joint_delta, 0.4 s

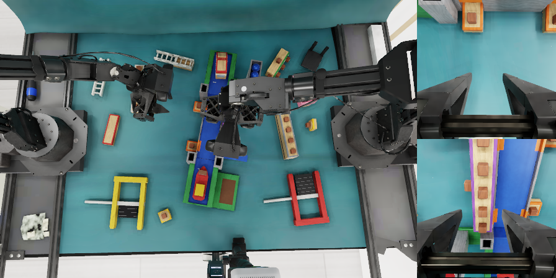R joints -5 16 8 -3 67 -82, 37 -53 107, 4 -1 -100, 18 98 0, 49. L joints 25 -1 46 -41 26 71, 98 125 68, -8 -49 -87, -98 18 -1, 38. Camera -164 7 800, 21 0 -98, -2 -100 0

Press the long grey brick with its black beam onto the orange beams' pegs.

R503453555497494487501 L500500500500500500499
